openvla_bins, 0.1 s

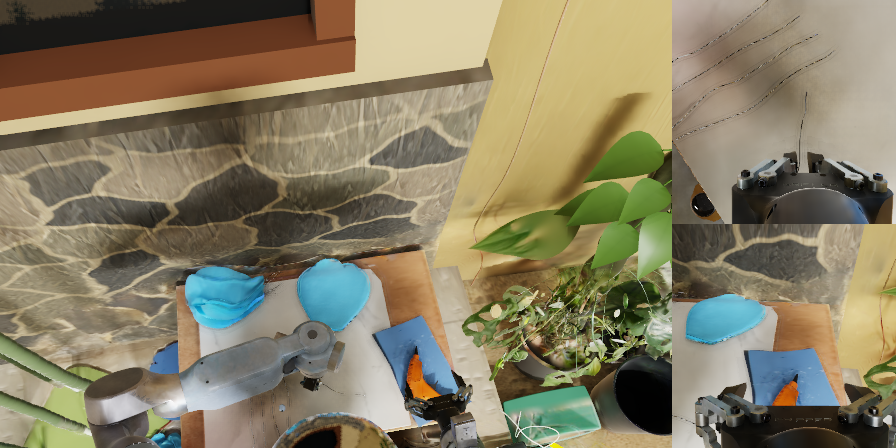R 206 338 1262, -17 -42 89, 98 -20 9, 103. L -42 369 1340, 1 46 89, 38 -83 42, 14. Camera 1384, -1 -47 -88

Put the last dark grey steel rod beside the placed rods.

128 128 128 128 128 128 255 128 129 130 128 128 128 35
